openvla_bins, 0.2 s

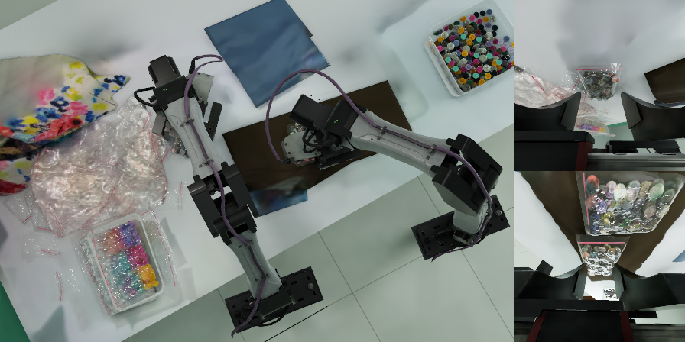R 198 -69 1344, 1 13 99, -32 -94 12, 50. L -162 -72 1365, 2 16 99, 97 25 -6, 83. Camera 1365, 0 -12 -99

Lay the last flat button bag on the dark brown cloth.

125 129 131 128 128 128 28 128 129 130 127 128 128 216
